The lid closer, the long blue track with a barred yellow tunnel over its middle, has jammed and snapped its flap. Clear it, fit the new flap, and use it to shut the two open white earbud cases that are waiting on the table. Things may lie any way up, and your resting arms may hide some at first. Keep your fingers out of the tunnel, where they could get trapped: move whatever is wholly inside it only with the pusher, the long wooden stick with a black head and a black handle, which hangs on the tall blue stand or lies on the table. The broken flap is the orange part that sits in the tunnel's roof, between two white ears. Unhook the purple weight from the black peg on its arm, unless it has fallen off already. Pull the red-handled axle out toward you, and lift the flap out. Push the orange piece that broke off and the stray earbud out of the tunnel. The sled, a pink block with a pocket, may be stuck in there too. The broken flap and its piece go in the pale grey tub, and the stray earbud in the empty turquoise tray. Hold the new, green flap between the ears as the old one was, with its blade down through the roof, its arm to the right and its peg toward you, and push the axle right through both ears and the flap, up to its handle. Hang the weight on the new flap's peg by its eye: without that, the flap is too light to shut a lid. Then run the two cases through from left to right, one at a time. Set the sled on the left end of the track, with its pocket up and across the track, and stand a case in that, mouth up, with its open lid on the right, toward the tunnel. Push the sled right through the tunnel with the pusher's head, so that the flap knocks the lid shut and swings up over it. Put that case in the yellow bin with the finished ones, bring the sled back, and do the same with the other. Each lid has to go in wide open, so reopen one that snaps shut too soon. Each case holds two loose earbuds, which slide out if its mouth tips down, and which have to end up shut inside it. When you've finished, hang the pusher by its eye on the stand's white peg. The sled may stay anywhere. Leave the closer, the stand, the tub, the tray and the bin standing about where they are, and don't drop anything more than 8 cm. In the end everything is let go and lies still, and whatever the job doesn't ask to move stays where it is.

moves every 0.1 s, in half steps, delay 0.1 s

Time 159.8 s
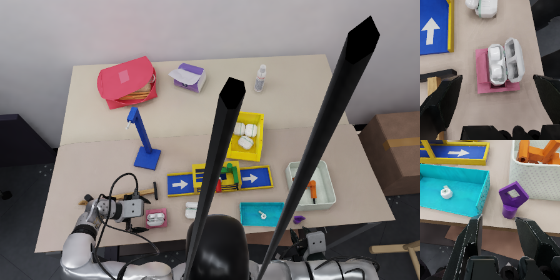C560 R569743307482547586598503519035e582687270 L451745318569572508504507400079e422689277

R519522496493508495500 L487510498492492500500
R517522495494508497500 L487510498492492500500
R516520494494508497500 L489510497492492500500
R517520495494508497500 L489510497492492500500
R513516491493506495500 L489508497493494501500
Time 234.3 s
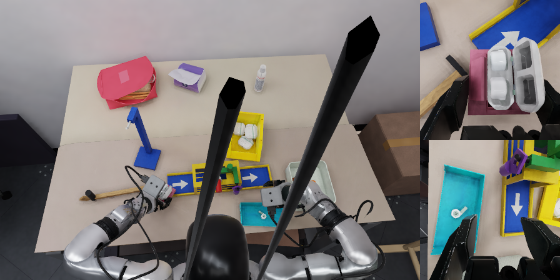C560 R542724330455584529488462592047e579675279 L462746340534572560587500451060e423689282

L509488533503454497490e509538522
L513486534506454497490
L514482539507454499490
L518488535504452499490
L520488536504452499490
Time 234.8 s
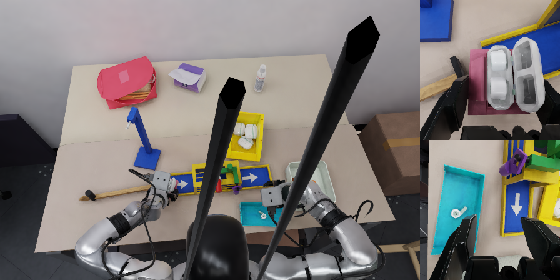C560 R542724330455584529488462592047e579675279 L465747346512573567598500482060e426697288

L509488527504466499490
L506488524504474499490
L505490523506476500490e524534514
L515488519506482497490e524536511
L504492516507488499490
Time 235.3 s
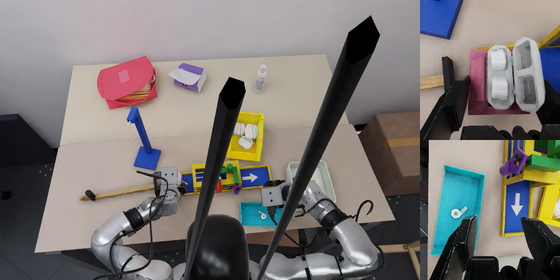C560 R542724330455584529488462592047e579675279 L470748350498574567600499504060e432704294

L492492518510492502490
L499500514507496499490
L501502513507498499490
L502506509e510524496
L504504507504498499490e510524493
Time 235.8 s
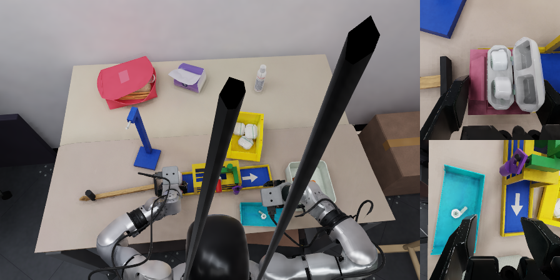C560 R542724330455584529488462592047e579675279 L469750351494573568600500509060e434708294

L501492510
L498486513
L498488510
L500488508
L501488507
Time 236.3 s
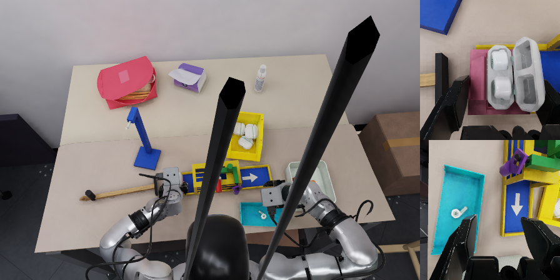C560 R542724330455584529488462592047e579675279 L470751351494573568600499510060e435711293

L503490506
L501492504
L503494503
L503496503
hold
